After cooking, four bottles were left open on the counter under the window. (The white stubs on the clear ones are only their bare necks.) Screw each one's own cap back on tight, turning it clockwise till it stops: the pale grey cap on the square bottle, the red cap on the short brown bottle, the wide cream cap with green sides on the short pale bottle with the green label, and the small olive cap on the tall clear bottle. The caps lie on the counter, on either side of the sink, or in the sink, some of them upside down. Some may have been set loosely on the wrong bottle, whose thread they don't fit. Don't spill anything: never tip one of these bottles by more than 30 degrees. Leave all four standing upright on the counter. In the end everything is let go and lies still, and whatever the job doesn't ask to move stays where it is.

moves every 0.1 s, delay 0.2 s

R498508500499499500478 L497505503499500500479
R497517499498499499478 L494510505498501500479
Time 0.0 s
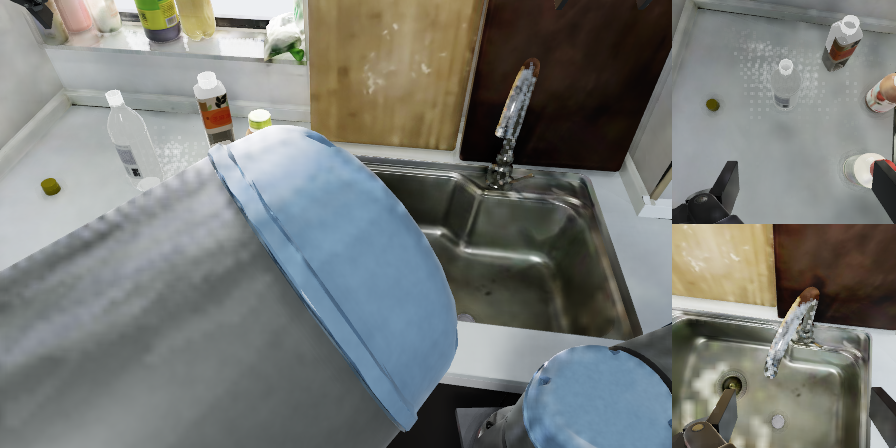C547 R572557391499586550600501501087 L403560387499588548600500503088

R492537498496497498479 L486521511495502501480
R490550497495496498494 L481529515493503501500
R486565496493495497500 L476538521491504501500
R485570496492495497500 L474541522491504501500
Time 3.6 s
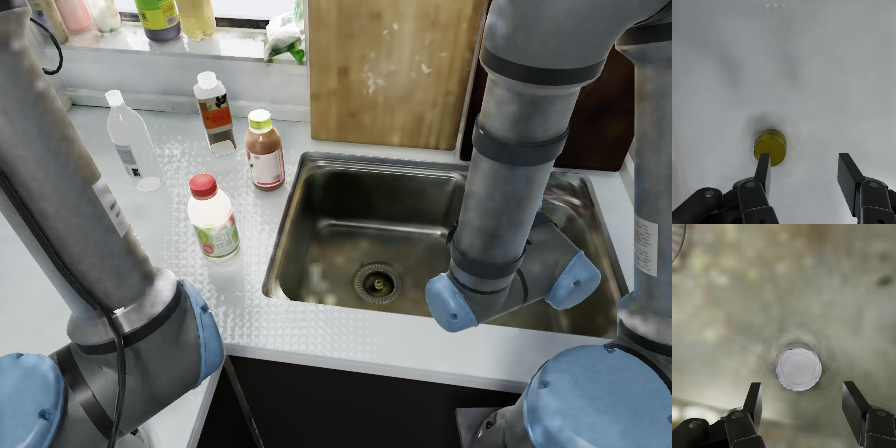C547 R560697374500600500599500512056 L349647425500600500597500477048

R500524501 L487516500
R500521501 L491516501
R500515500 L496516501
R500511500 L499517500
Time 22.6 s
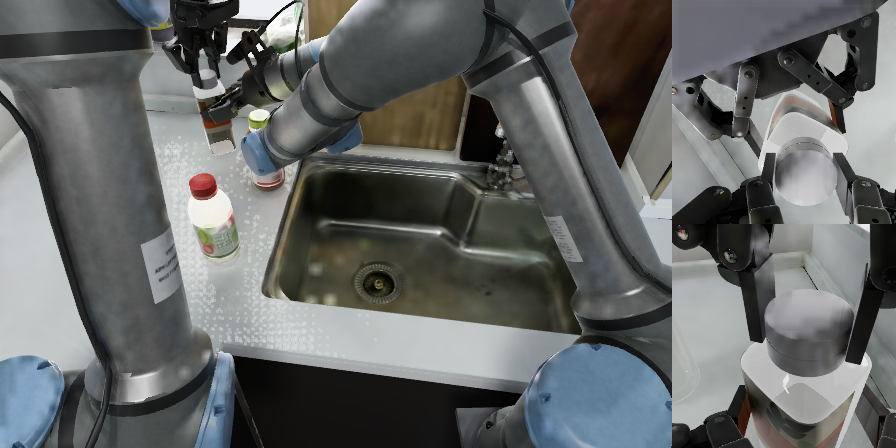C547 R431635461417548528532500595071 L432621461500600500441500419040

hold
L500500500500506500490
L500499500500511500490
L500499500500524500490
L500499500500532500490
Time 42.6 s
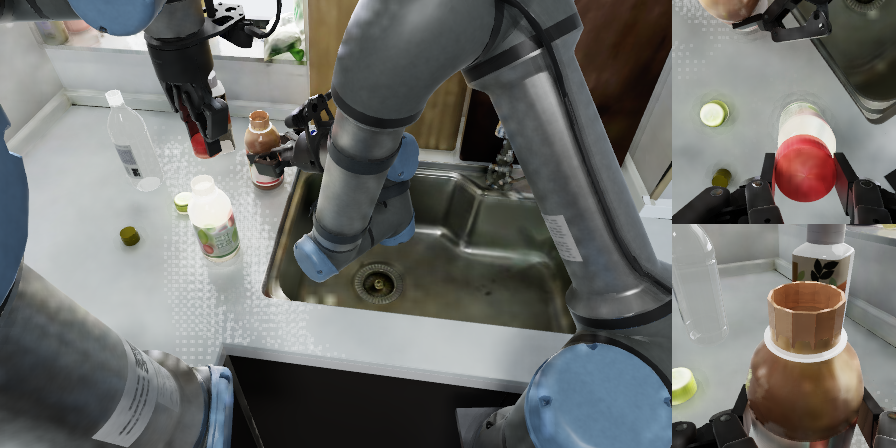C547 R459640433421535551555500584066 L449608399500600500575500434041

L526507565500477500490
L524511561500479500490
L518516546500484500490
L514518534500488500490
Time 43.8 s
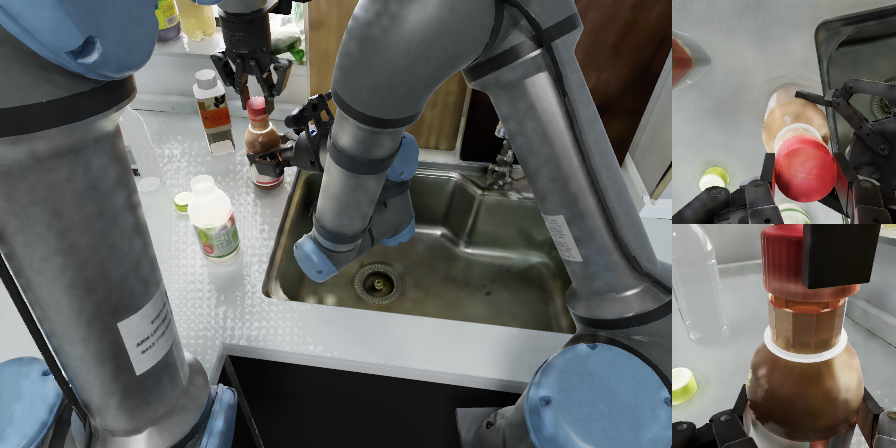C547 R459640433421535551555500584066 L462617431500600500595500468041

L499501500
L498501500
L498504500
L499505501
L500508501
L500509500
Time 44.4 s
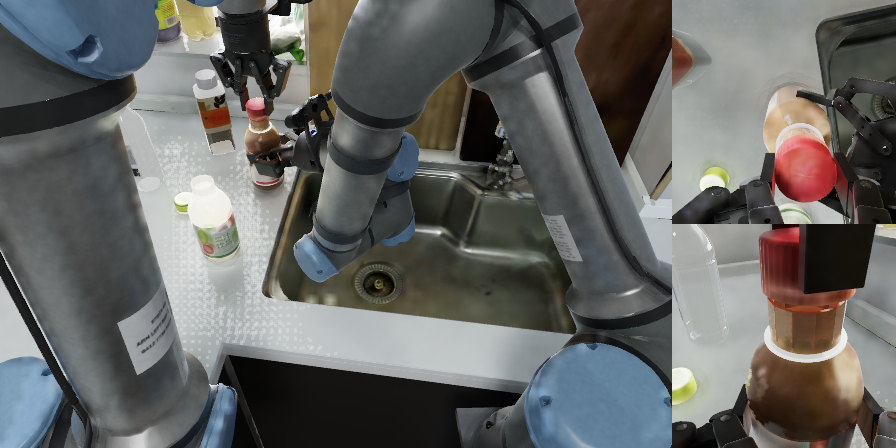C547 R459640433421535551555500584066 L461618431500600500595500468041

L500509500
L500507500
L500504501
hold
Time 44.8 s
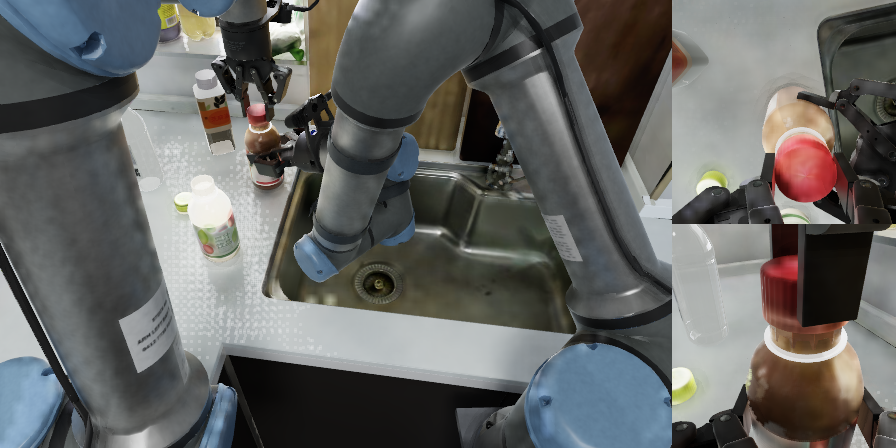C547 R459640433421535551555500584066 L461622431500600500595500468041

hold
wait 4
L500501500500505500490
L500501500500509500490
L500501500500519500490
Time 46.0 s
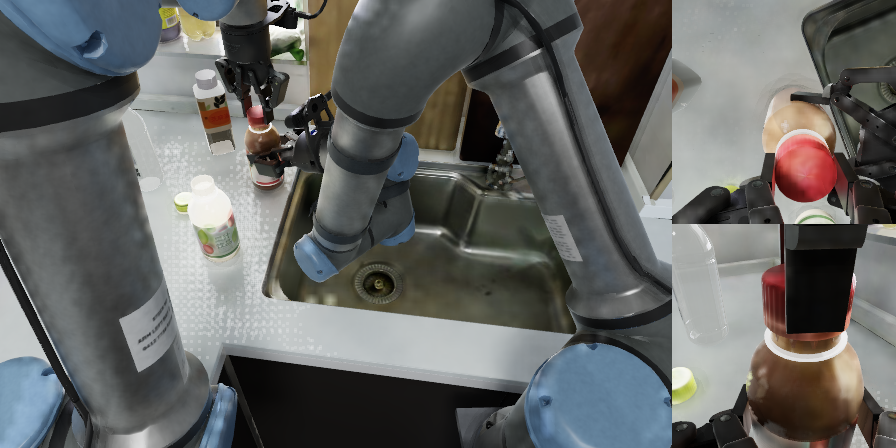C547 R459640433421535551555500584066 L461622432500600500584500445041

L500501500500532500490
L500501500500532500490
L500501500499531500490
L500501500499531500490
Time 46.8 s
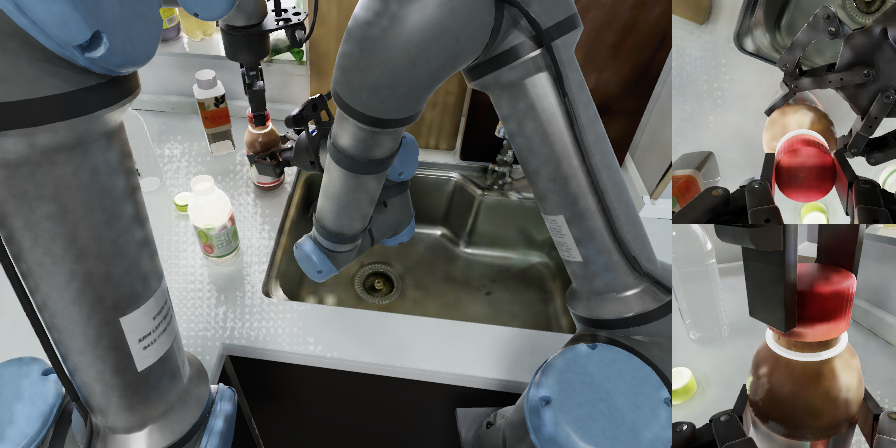C547 R459640433421535551555500584067 L461622432500600500514500401041

L500500501500532500490
L500501501500532500490
L500501501500531500490
L500501501500531500490
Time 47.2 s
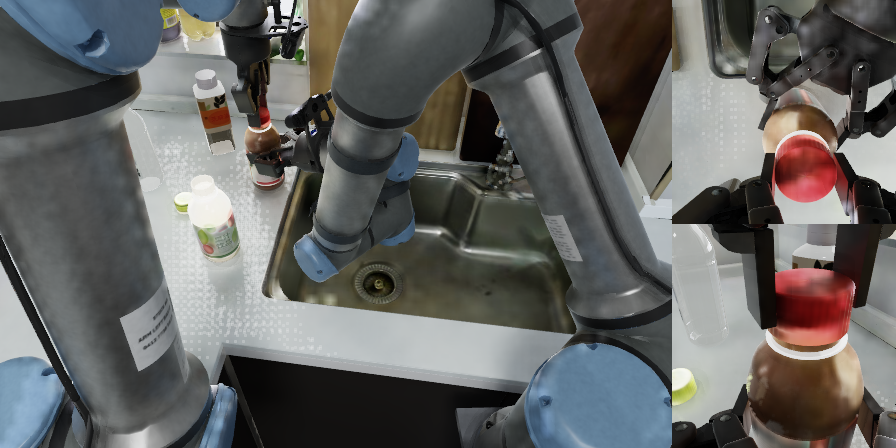C547 R459640433421534551555500584067 L461623432500600499474499403041

L500501501500532500490
L501502501500532500490
L501502501501532499490
L501502501501531499490
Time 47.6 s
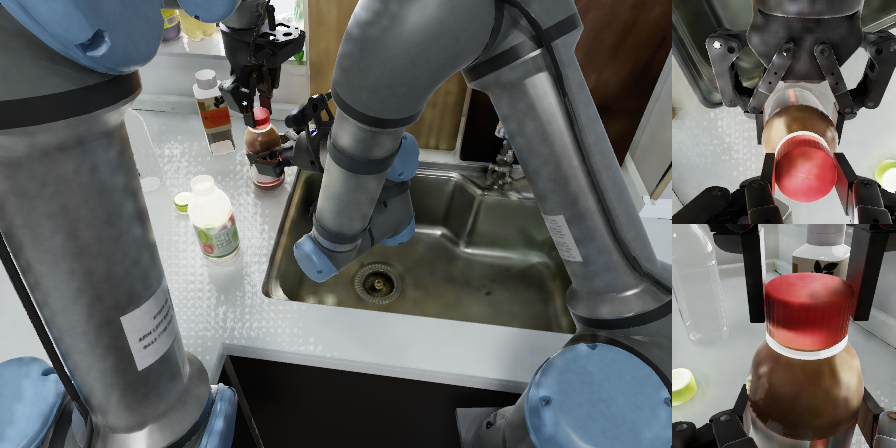C547 R459640433421534551555500584067 L461623432500600499439499421041

L501501501500532499490
L500500500500500500490
hold
L500499499500485500490
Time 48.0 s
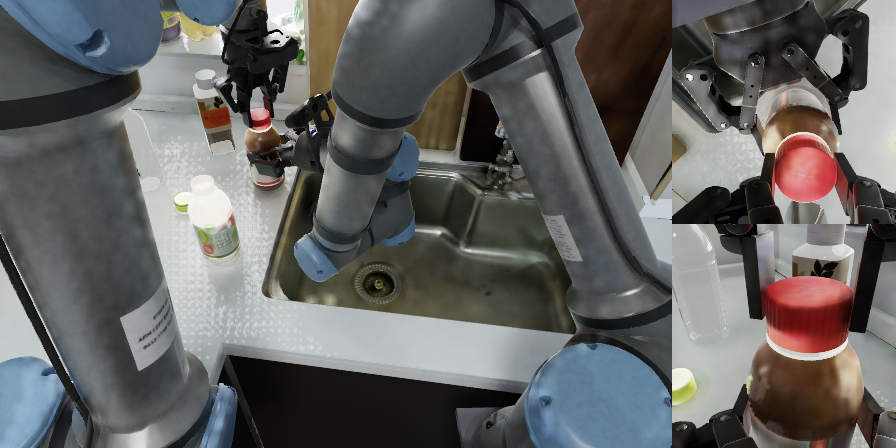C547 R459640433421534551555500584067 L461624432500600499416500446041

L500498500501480500490
L500498500501484500490
L500498500
hold
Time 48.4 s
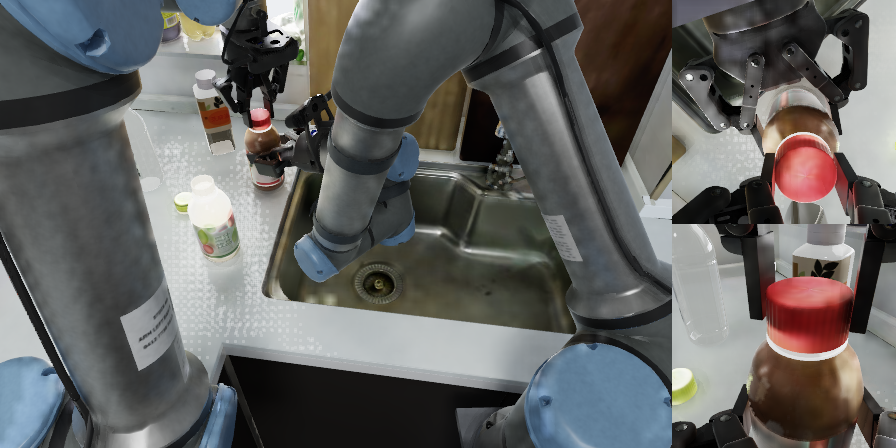C547 R459640433421534551555500584067 L461624432500600500424500435041

hold
L500498500500506500490
L500498500500511500490
L500498500500524500490
L500498501500533500490
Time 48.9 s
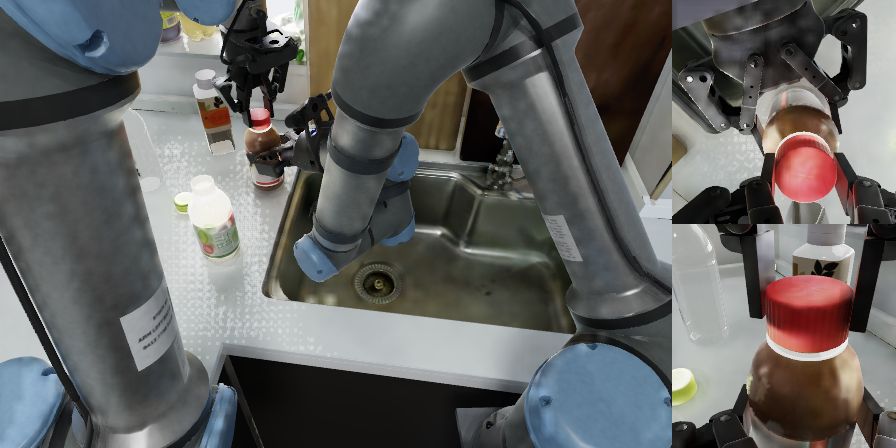C547 R459640433421534551555500584067 L461624432500600500420500440041

L500498501500540500490
L500498501500539500490
L500499501500538500490
R501502500 L500499501500539500490
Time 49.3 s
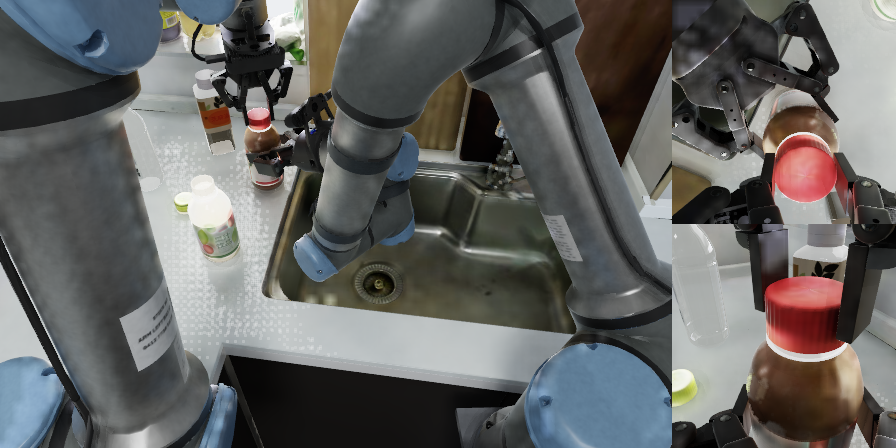C547 R459640433421534551555500584067 L461623432500600499403500474041

R501502500 L500499501500539500490
R501502500 L501499501500539499490
L500500500500500500490
L500500500500500500490
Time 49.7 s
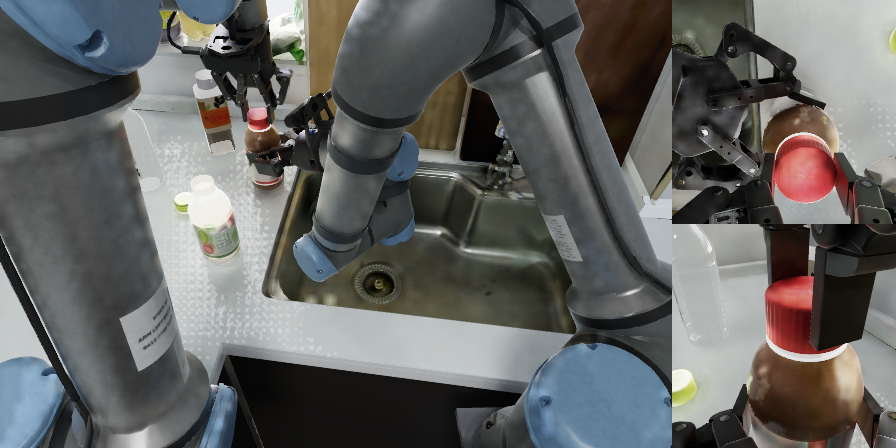C547 R459640434421534551555500584067 L461623432500600499404500528041

L500500500500495501490
L500500500500511500490
hold
hold
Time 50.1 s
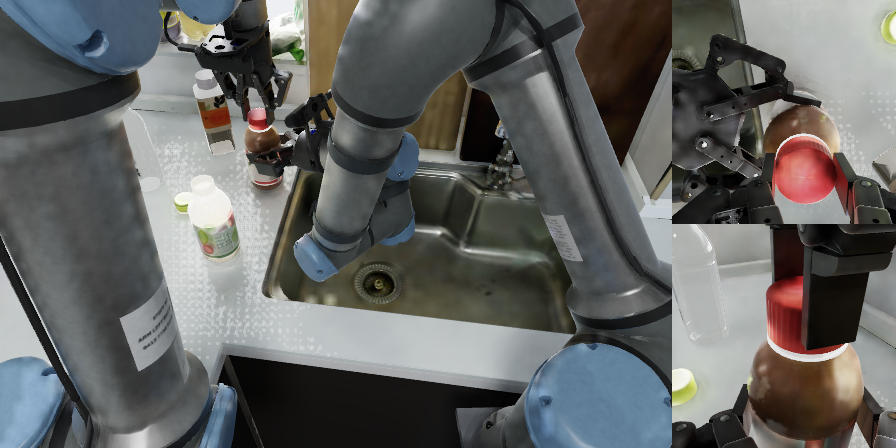C547 R459640433421534551555500584067 L461623432500600499404500529041

L500499501500510500490
L500499501500520500490
L500499501500518500490
L500500501500508500490
hold
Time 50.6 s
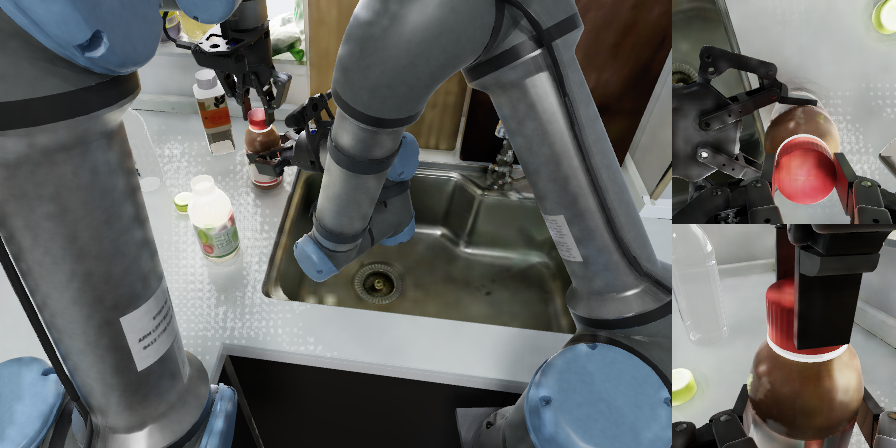C547 R459640434421534551555500584067 L461623432500600499411500545041

hold
R500500500500500500521 L500499501500500500521
R500500500500500500521 L500499501500500500521
R500500500500500500521 L500499501500500500521
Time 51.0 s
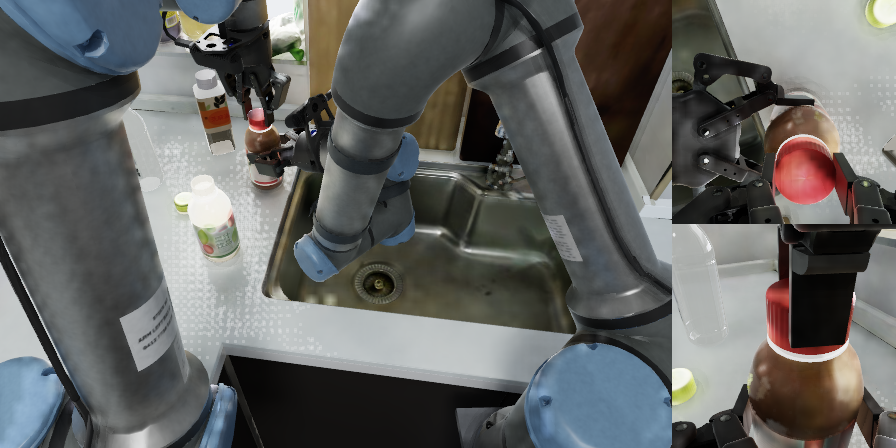C547 R459640434421534551555500584066 L461624432500600499411500545041

R500500500500500500516 L500500500500500500514
hold
hold
hold
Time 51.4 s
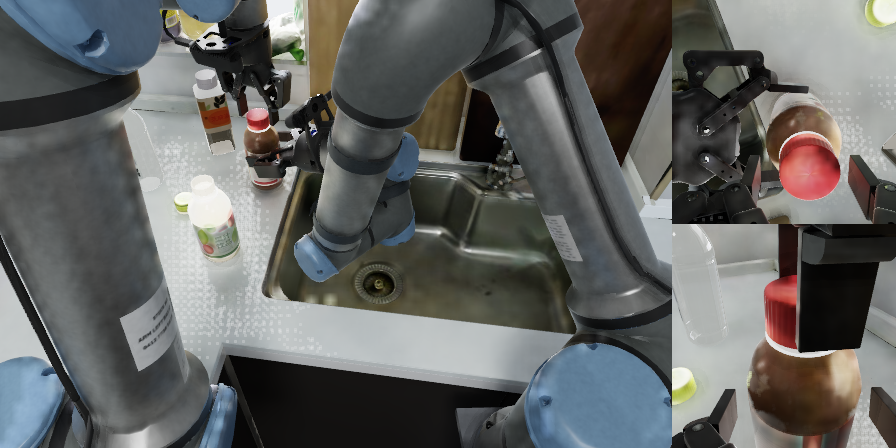C547 R459640434421535551555500584087 L461623432500600499411500545061

R502499499 L500496500
R504498497 L500492500
R508496495 L499480500
R510493493 L498472500501498500500
R515491491 L489469495501484500500
R517489489 L481473490501469500500
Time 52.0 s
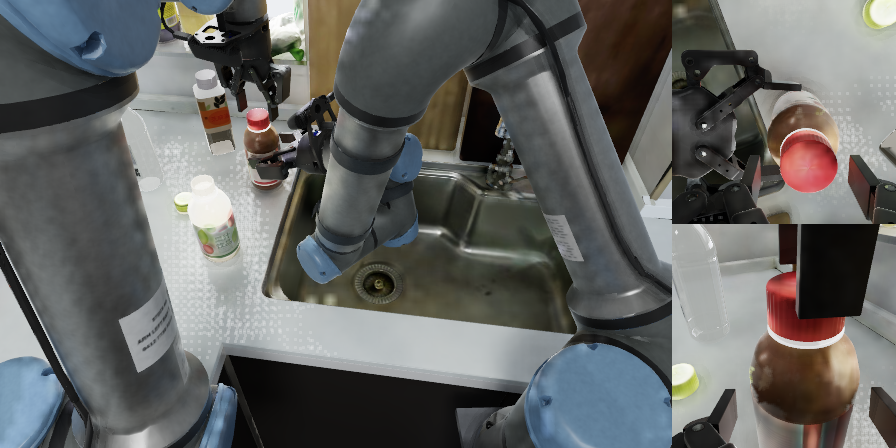C547 R461640432422535551555500584087 L461618432500600499411500545061

R522487486 L474481487500459500500
R523487483 L474488487500460499500
R518488475500496500500 L473499487500460499505
R509489468500493500500 L472505486500460500505
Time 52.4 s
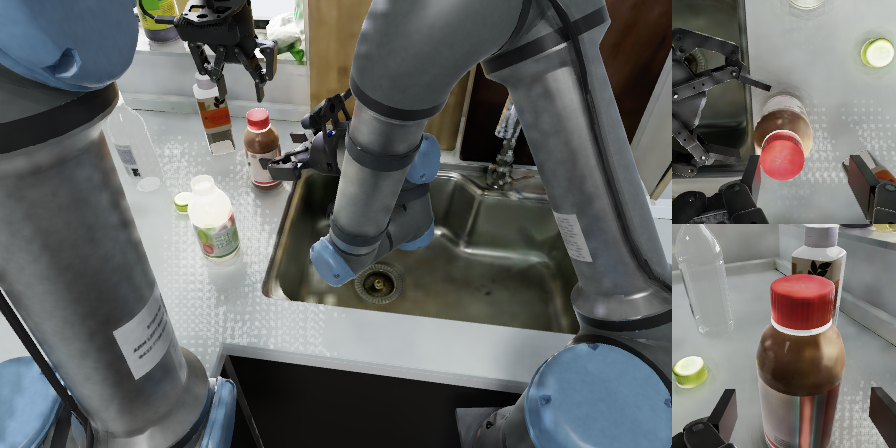C547 R468637427422535551555500584087 L453610428500600499400500504061

R499491462500490500500 L472513487500459500505
R494494461500489499500 L471517487500460500500
R491494460500488499500 L471523488500460500500
R492494459500487500500 L471525488500460501500
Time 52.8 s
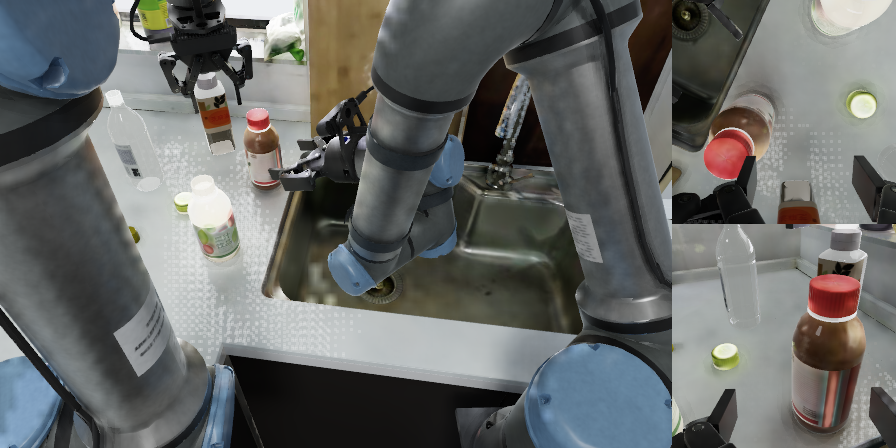C547 R470634414417536542546500589087 L443614423501600500411501455066

R494494459500488501500 L472528489500459501500
R495493459500488501500 L473529489500459500500
R495493461501488500500 L475530490500459500500
R495493461501488501500 L476529491500459500500
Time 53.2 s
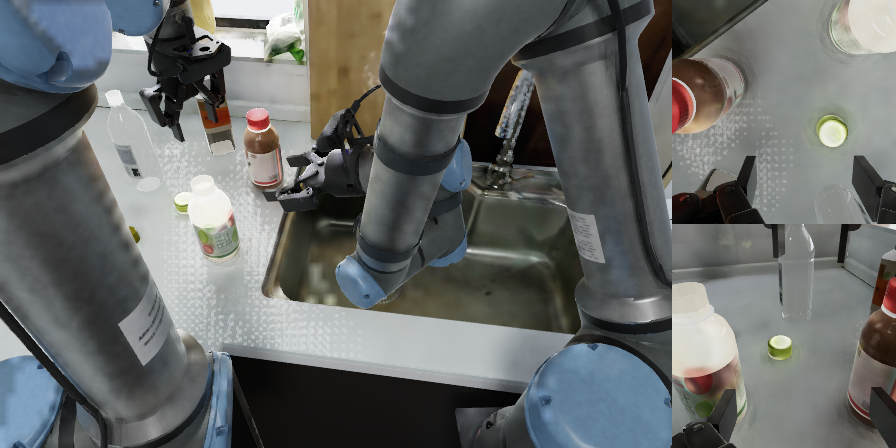C547 R468633401412536530533501594087 L435622419500600500439500421066

R494495465501489501500 L478529492500460500500
R492496468501490502500 L478530492500461500500
R487499481501493501500 L484531493500469500500
R484502491500496501500 L488532495500477500500
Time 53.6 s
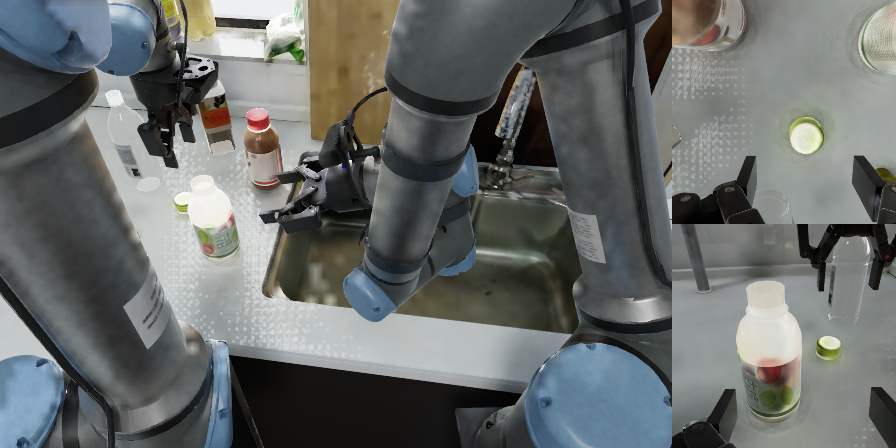C547 R466631387408535516518500598087 L425634415500600500492500400066

R486503499 L494526498500489500500
R490503501 L497520499499495500500
R495501501 L500510500
R497500501 L500505499
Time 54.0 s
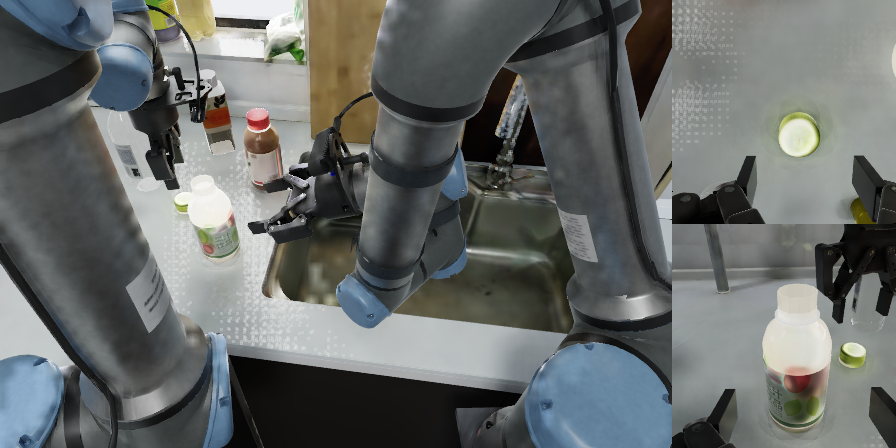C547 R462632384407535513514501599087 L422643414500600501512500401066

hold
hold
hold
R496500501 L500504499500500500490
R492502502 L500507499500500500490
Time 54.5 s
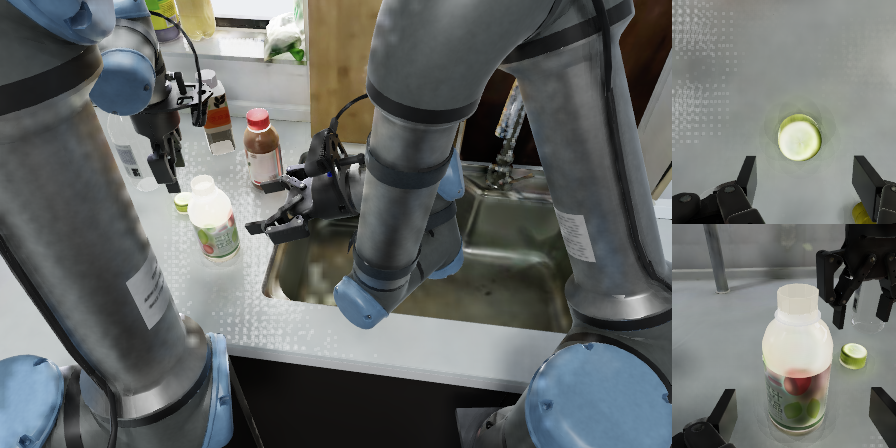C547 R461632384407535513514501599087 L422644414500600500512500401066

R482505503 L499514500500500500490
R476508504 L499519500
R469511505 L499525499
R468512506 L499527499
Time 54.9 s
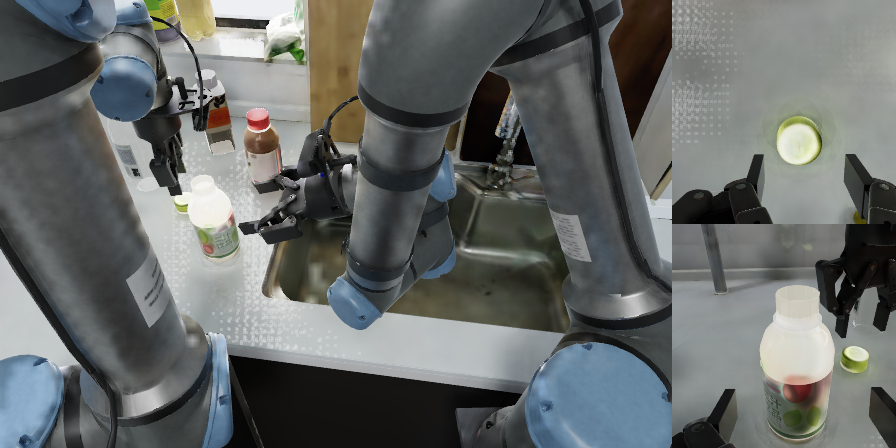C547 R456634385407534513514500599087 L422648414500600500512500401056

R469511505 L499525500
R472510504 L499522500
R481508503 L500516500
R486506502 L500512500
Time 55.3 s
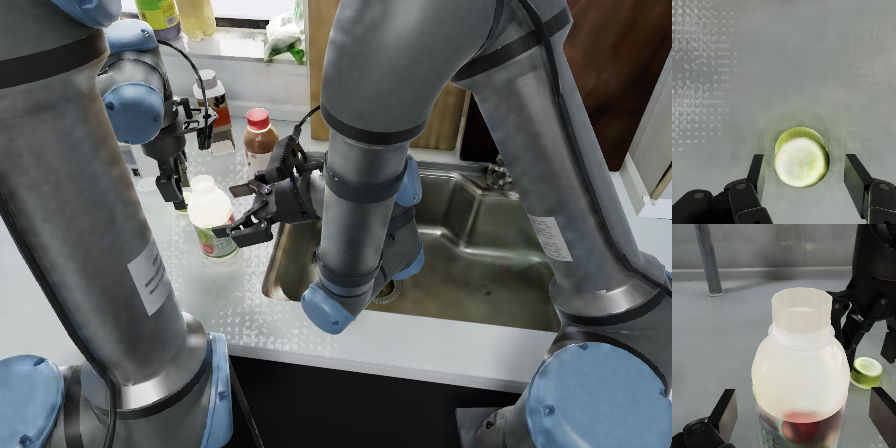C547 R445638387407534513514500599087 L422657414500600500512500401056

R494503501500500500460 L500505500500500500460
R497501500500500500460 L500503500500500500460
R500500500500500500460 L500501500500500500460
R500500500500500500460 L499500500500500500460
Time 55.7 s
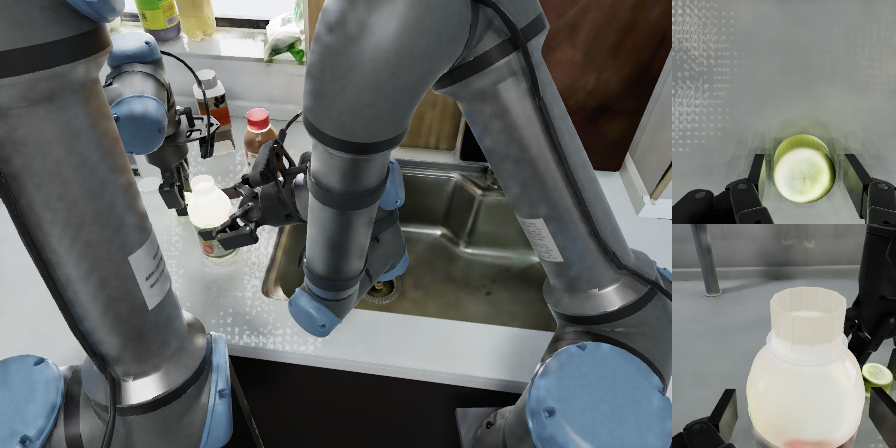C547 R441639387407534513514500599079 L422660414500600500512500401048

R500500500500500500460 L500500500500500500460
R500500500500500500460 L500500500500500500460
R500500500500500500460 L500496500
L500491500
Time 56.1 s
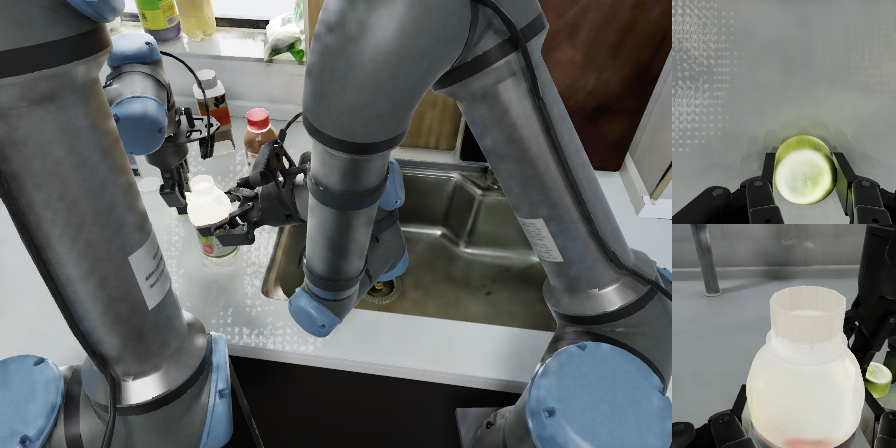C547 R441639387407534513514500599068 L422660414500600500512500401040

L500478500
L500468500501499500490
L503452497501496500490
L505443494500493500490
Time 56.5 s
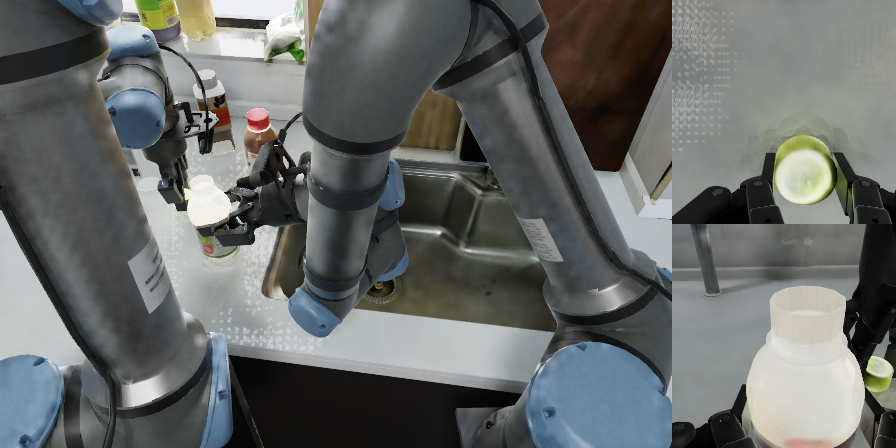C547 R441639387407534513514500599068 L422654413500600500512500401040

L510433488500489500490
L513431484500486500490
L520434476501480501490
L524437471501475501490
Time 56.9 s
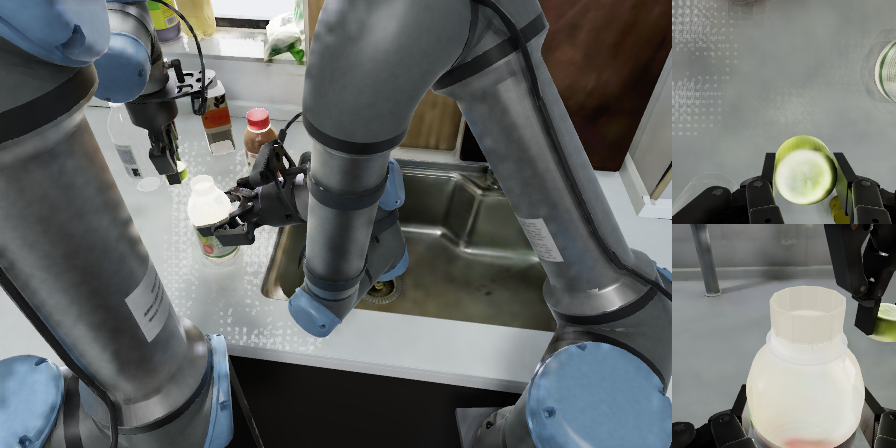C547 R441639387407534513514500599068 L425632409500600500524499403040

L530451463500469500490
L532460460500466500490
L532481461500467500490
L529494463500469500490
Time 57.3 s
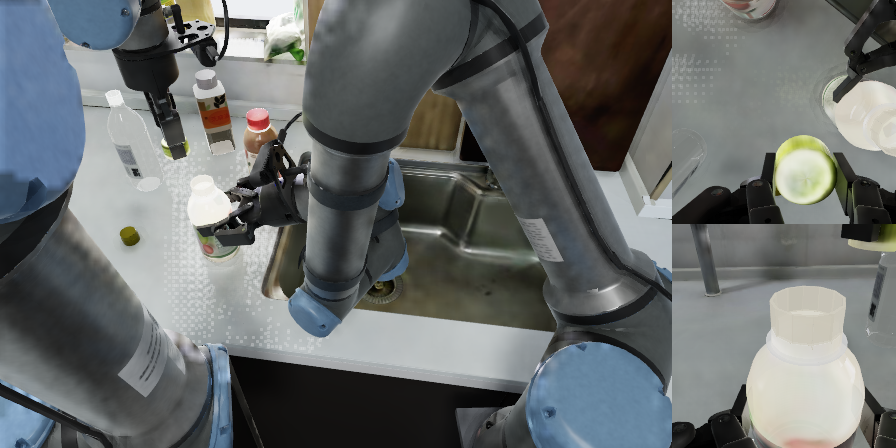C547 R441639387407534513514500599068 L435613397500600500557500418040

L520510474500478500490
L514514482500485500490
L506515493500494500490
L503511497
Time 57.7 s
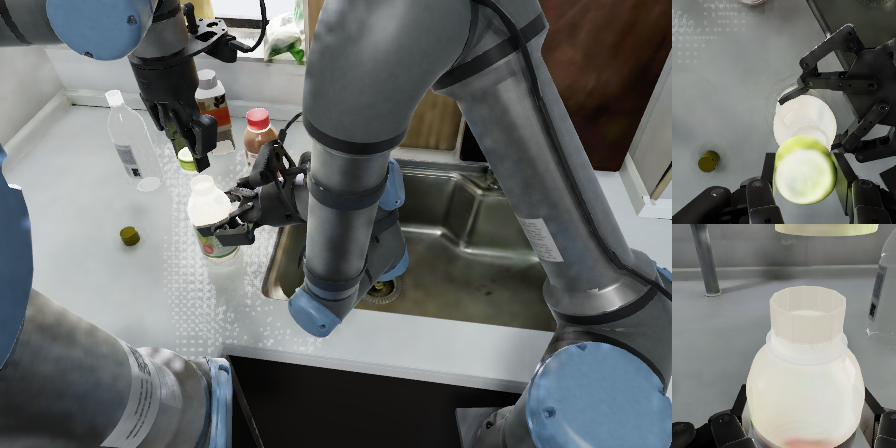C547 R441639387407534513514500599068 L444614387500600500579500438040

L500506501
L500503501
hold
hold
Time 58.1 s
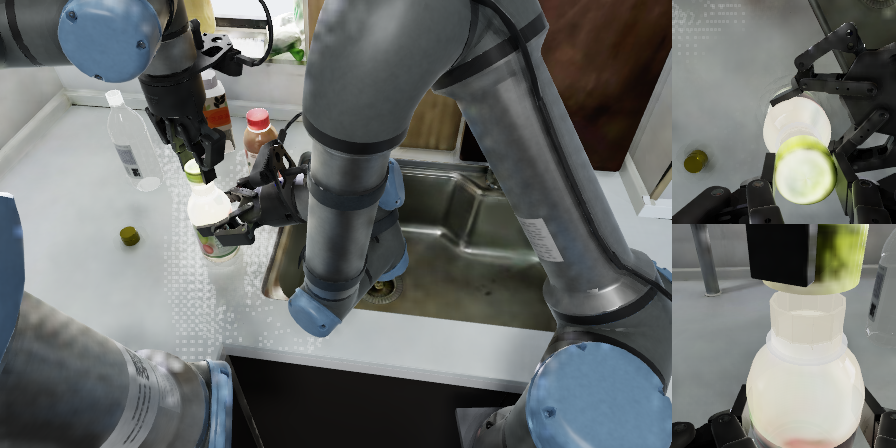C547 R441639387407534513514500599068 L445616386500600500580500440040

L499501500
L498502500
L499505500
L499506500
L500509500
L500511500
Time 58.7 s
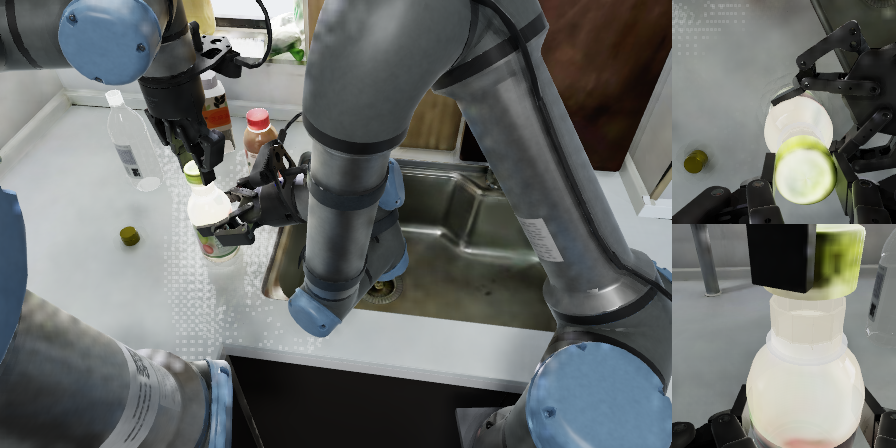C547 R441639387407534513514500599068 L444618386500600500580500440040

L500512500
L500510500
L500506500
L500502500
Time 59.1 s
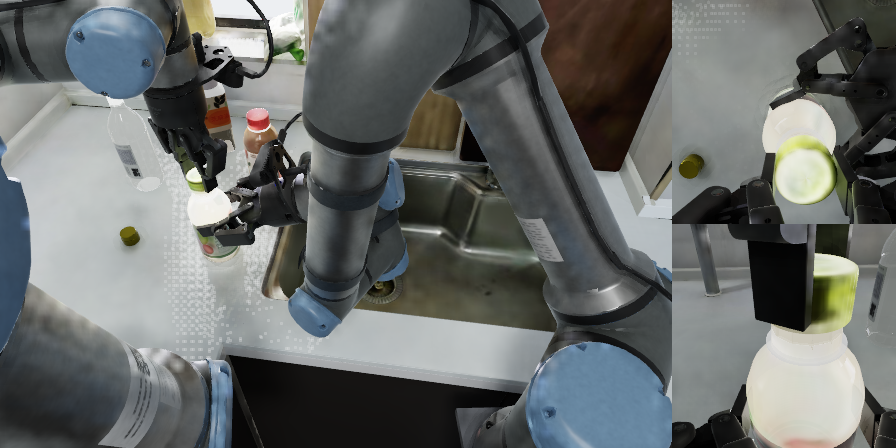C547 R441639387407534513514500599068 L444621386500600500580500440040

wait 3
L500501500
L500501500500505500490
L500501500500510500490
L500502500500520500490
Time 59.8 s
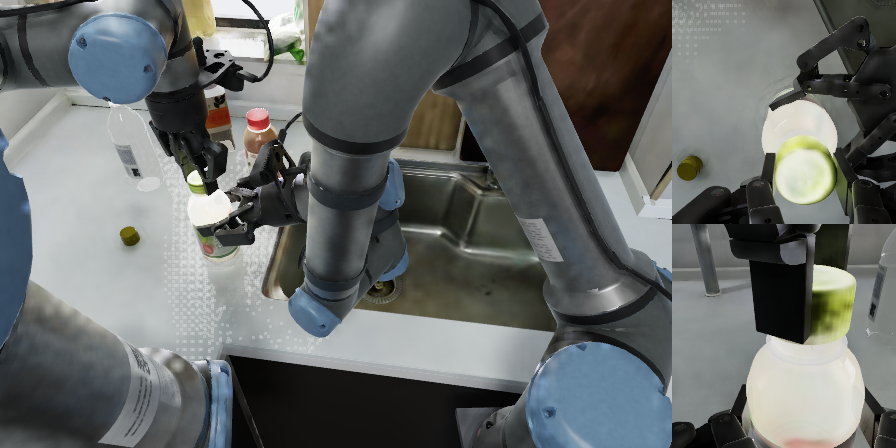C547 R441639387407534513514500599068 L444622386500600500580500440040

L500502500500526500490
L500502500500531500490
L500502500500532500490
L500503500500532500490
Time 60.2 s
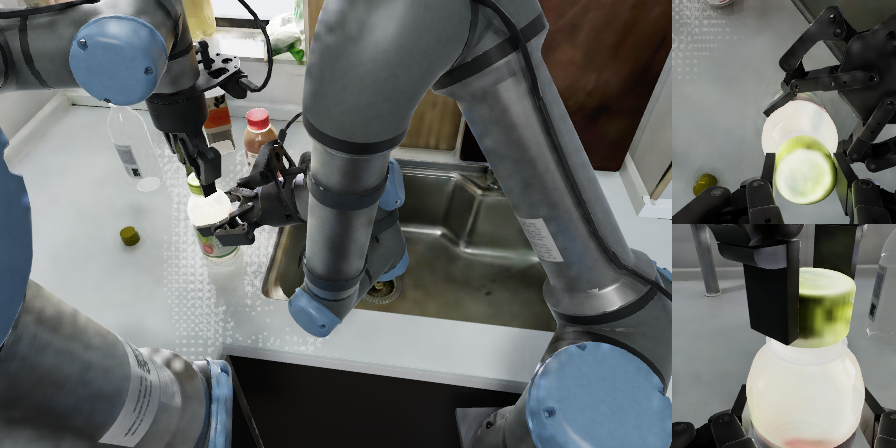C547 R441639387407534513514500599068 L444622386500600500559500419040

L500502500500532500490
L500502500500532500490
L500502500500532500490
L500503500500532500490
